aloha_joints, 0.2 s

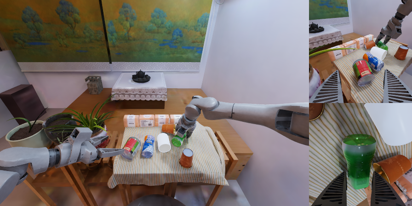R joints -3 -44 -90 -90 -37 -3 60, 501 -179 36, 42 -2 -91, 55 81 23, 74. L joints 103 30 -26 -136 -17 42 -47, 309 216 155, 66 -55 -51, -65 -76 0, 118. Base. Camera -120 30 646, 86 -2 -51, -2 -100 1
[1.795, 0.518, -0.457, -2.374, -0.294, 0.731, -0.817, 0.99, -0.045, -0.777, -1.577, -1.575, -0.647, -0.051, 1.048, 0.62, 0.000, 0.000, 0.000]

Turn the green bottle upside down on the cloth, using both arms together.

[1.795, 0.518, -0.457, -2.374, -0.294, 0.731, -0.817, 0.99, -0.045, -0.777, -1.577, -1.575, -0.647, -0.051, 1.048, 0.45, 0.000, 0.000, 0.000]
